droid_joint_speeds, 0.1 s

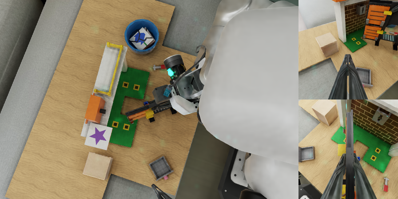R joints -48 -33 72 -34 35 -44 57, 235 0 170, 58 47 -67, 64 -77 2, 10. L joints 24 73 -33 -32 -44 20 -29, 165 182 152, 84 -47 -25, -49 -87 0, 0. Camera 202 130 955, 6 -17 -98, -94 -34 0

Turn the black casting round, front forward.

[0.78, 0.60, -0.61, 0.04, -1.42, 0.01, 0.94, 1.00, 0.00, 0.00, 0.00, 0.00, 0.00, 0.00, 0.00, 1.00]
